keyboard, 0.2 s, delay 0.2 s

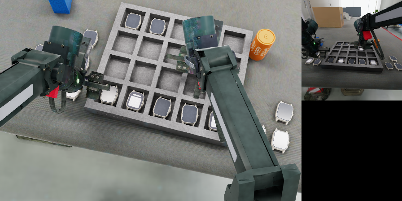R 128 765 387, 12 88 46, -97 0 24, 41. L -167 753 324, 9 95 29, -97 1 24, 50. Camera 803, 0 94 35, 100 0 0

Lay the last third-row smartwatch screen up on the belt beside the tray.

R> a1 f1 x11
